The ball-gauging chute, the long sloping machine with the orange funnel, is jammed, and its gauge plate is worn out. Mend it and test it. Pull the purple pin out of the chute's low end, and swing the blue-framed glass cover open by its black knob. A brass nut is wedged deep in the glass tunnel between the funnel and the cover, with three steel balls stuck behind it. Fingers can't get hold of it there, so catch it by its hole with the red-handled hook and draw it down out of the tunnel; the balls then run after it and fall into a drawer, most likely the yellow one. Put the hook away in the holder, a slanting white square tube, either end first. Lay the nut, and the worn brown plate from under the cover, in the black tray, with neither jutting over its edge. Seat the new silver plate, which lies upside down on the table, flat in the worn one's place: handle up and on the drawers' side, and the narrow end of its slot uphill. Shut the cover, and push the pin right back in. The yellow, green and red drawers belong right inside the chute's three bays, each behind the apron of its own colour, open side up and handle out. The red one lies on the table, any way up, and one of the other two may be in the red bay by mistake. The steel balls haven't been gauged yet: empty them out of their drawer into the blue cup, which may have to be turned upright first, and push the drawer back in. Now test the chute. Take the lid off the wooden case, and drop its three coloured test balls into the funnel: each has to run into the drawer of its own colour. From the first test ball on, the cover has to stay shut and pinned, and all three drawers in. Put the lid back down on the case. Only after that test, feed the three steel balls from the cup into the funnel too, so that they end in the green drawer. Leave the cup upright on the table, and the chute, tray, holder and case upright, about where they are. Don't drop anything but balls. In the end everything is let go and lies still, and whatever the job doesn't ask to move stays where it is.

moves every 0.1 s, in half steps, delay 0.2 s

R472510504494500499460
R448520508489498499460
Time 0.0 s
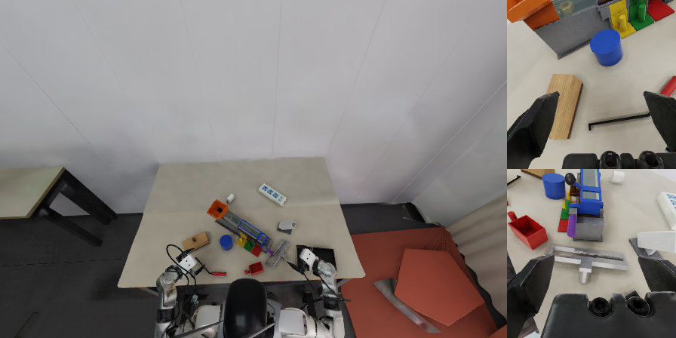C550 R537749332425540553554490584082e565735261 L434744327540559571563539433082e419733253

R448520505489498499462
R452520504487498500482
R457518503489500499493
R455516505489498499500
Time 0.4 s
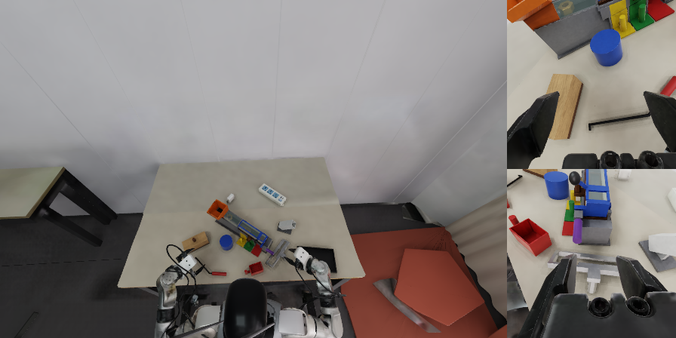C550 R530752333425543551554495584032e564736263 L434744327540559571563539433082e419733253

R461516502490498497500
R470514503492498499500
R481510502
R486506501
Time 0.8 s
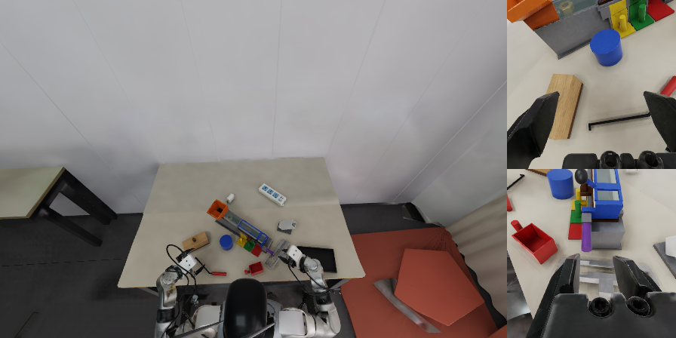C550 R523754334425546547553500585031e564737266 L434744327540559571563539433082e419733253

R484504502497500500500
R481504502
R481506502496498498500
R481506502
